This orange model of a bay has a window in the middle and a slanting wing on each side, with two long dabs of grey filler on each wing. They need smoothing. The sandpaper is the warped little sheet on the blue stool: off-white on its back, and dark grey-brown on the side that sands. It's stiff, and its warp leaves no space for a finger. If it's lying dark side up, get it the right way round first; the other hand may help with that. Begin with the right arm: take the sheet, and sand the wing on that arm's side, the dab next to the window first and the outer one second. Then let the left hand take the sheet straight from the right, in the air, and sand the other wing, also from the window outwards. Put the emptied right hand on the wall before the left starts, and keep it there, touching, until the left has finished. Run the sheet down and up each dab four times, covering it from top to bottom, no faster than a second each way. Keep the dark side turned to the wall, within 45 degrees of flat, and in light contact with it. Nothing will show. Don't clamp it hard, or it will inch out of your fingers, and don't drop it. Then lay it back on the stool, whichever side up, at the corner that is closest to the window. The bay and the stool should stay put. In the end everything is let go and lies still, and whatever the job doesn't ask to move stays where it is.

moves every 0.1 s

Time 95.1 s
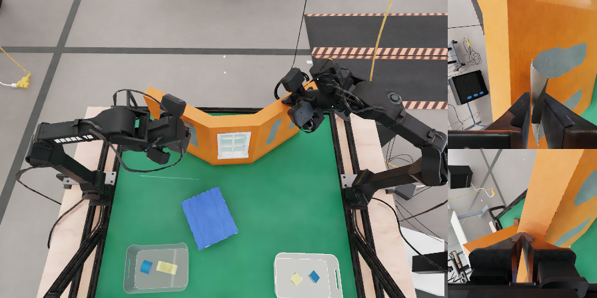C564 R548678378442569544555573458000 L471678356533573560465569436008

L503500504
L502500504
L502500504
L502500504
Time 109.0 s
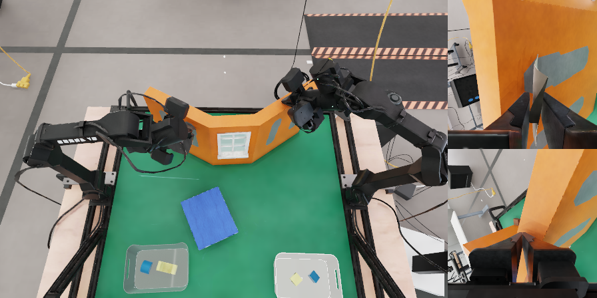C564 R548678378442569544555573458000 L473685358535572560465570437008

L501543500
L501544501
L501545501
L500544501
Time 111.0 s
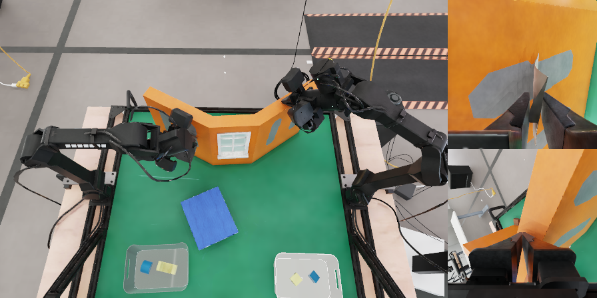C564 R548678378442569544555573458000 L473695358533573560464568436008

L499457500
L498457500
L499458501
L499468501
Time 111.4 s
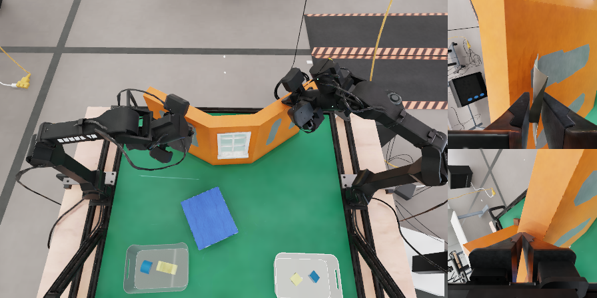C564 R548678378442569544555573458000 L473679358533573560464569437008

L500478501
L500489501
L500496500
hold
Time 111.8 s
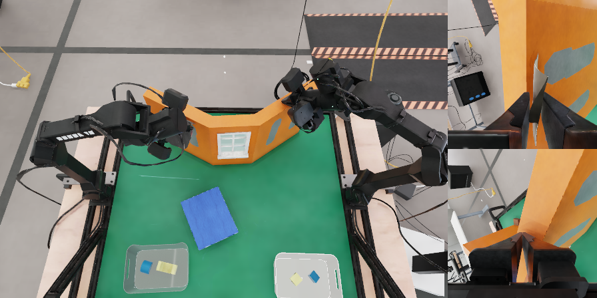C564 R548678378442569544555573458000 L473674358533573560465569437008

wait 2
L496500501
L493501500
L487503500
L482505499
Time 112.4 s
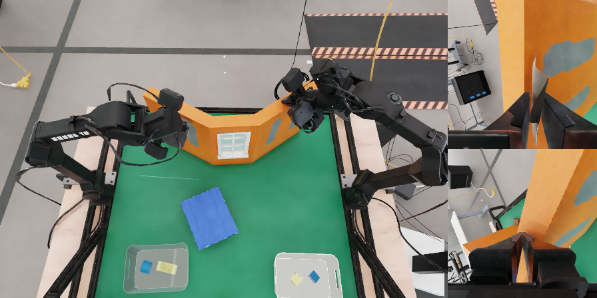C564 R548678378442569544555573458000 L470674358534572561466570437008

L472508506
L464511513
L461513520
L464513522
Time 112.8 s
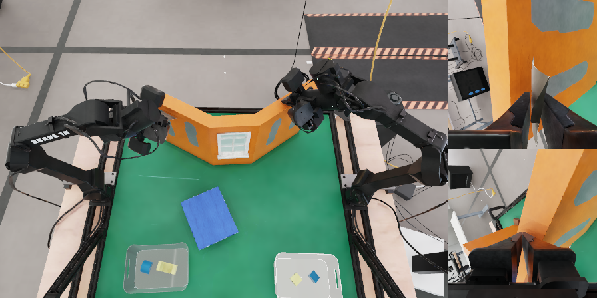C564 R548678378442569544555573458000 L457678363533572561466570437008

L475509518
L485506513
L496499507
L501494504
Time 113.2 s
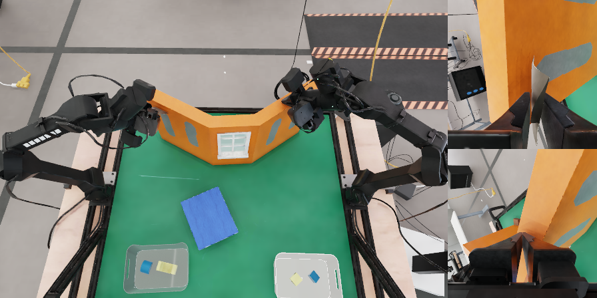C564 R548678378442569544555573458000 L450680370534572560465569436008

L503492502
L502493502
L501496501
L502498500
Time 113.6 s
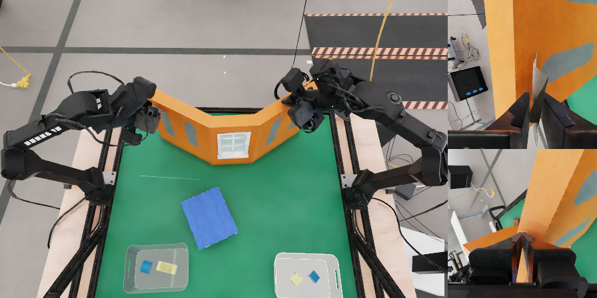C564 R548678378442569544555573458000 L450678370533573560465568436008

hold
hold
hold
L501505499501500500500
L500511499
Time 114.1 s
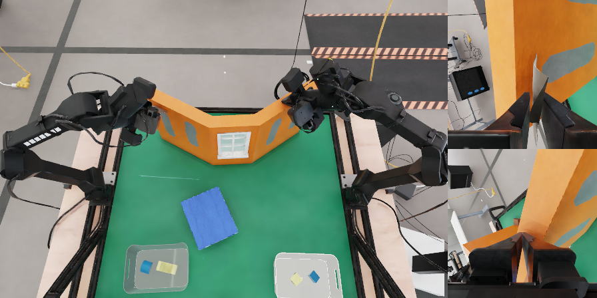C564 R548678378442569544555573458000 L450678370534572561465570437008

L501525499
L501538500
L501543500
L501543500
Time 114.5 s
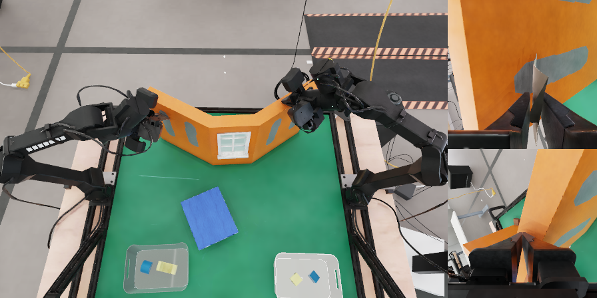C564 R548678378442569544555573458000 L450690370535571562467571438008

L501543500
L501543500
L501544500
L500544500
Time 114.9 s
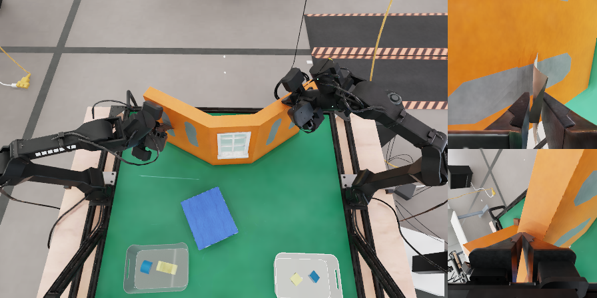C564 R548678378442569544555573458000 L451706370536570561467571438008

L500543501
L499544501
L500543500
L500543500
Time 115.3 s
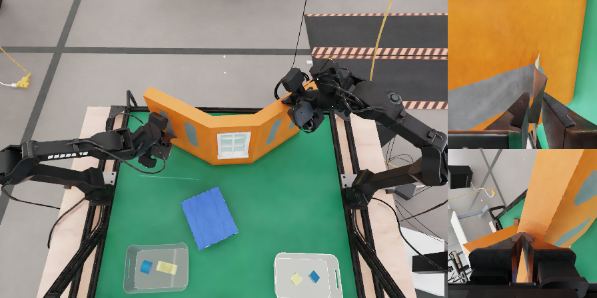C564 R548678378442569544555573458000 L451720370536571561467571438009

L500533500
L499523501
L499512501
L499505500
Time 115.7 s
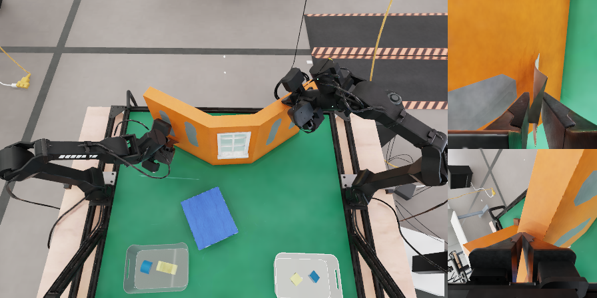C564 R548678378442569544555573458000 L452731370534572561465570437009

hold
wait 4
L500494500
L499487500
L499471500
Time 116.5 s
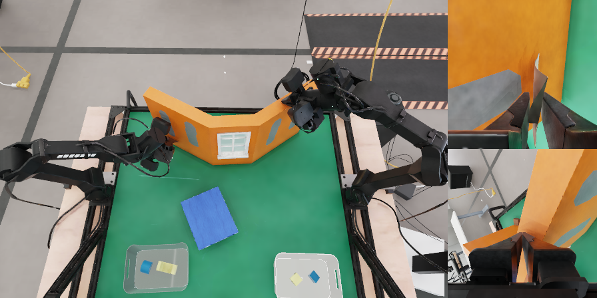C564 R548678378442569544555573458000 L451729370533572561465569437009

L500460499
L500455499
L500455499
L499456500
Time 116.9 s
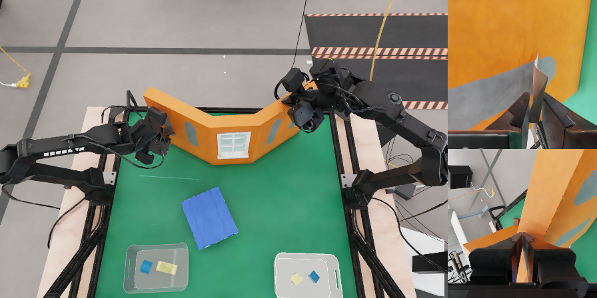C564 R548678378442569544555573458000 L451710370533573560464569437008

L500456500
L500455500
L500455499
L500455499
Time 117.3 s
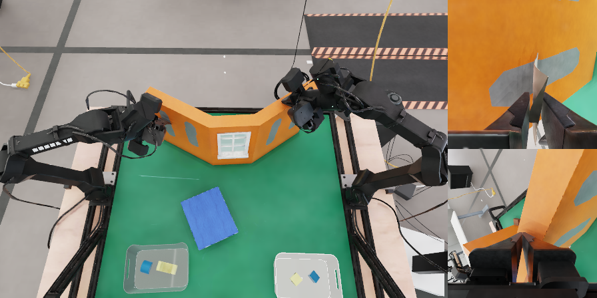C564 R548678378442569544555573458000 L451693370533572560464569437008

L500456500
L499462500
L500467500
L500484500
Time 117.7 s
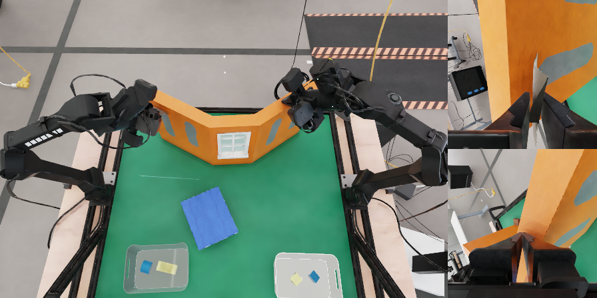C564 R548678378442569544555573458000 L451679370533572561465569437008

L500498500
L501520500
L501534500
L501544500
